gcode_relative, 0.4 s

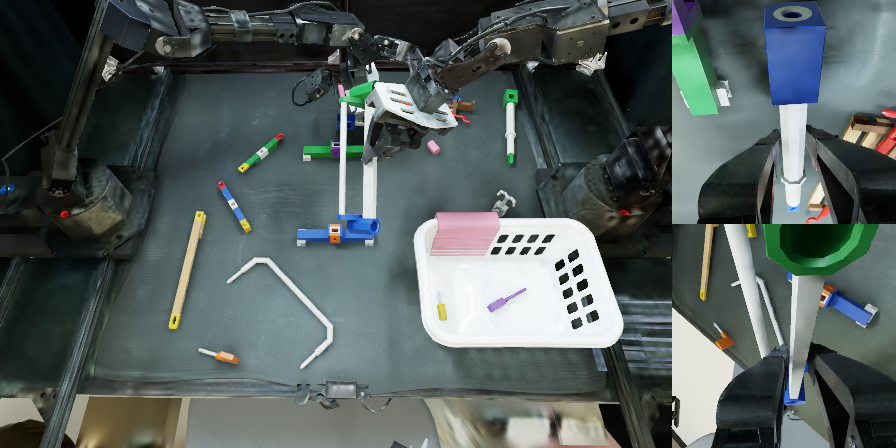R -19 -42 204, -8 59 -80, 34 -74 -58, 8. L 213 -68 39, -1 -21 -98, 100 1 -1, 14. Camera -399 -5 674, 50 2 -87, 1 -100 -2

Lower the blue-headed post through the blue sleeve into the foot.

T1 G91 G1 X0.0 Y0.0 Z0.0 A0.0 B0.0 C0.0 S0.0
T2 G91 G1 X-1.6 Y25.0 Z46.1 A1.8 B-3.7 C-4.8 S0.0
